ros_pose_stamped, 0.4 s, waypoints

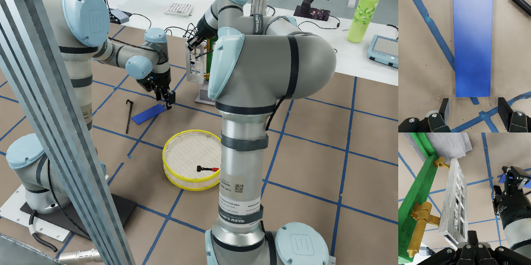R 607 144 251, 15 55 -82, -96 26 0, 0. L 522 235 18, 0 0 -100, 48 88 0, 67. Camera -367 -279 928, 63 26 -73, 37 -93 0
right_pose: {position: {x: 0.6070, y: 0.1445, z: 0.2515}, orientation: {x: -0.579, y: 0.758, z: 0.183, w: 0.239}}
right_gripper: {position: 0.0003}
left_pose: {position: {x: 0.5218, y: 0.2346, z: 0.0177}, orientation: {x: 0.247, y: 0.969, z: 0.002, w: 0.002}}
left_gripper: {position: 0.0666}

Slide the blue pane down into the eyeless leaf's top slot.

right_pose: {position: {x: 0.6070, y: 0.1443, z: 0.2515}, orientation: {x: -0.579, y: 0.758, z: 0.183, w: 0.239}}
right_gripper: {position: 0.0000}
left_pose: {position: {x: 0.5218, y: 0.2346, z: 0.0120}, orientation: {x: 0.246, y: 0.969, z: 0.002, w: 0.002}}
left_gripper: {position: 0.0662}
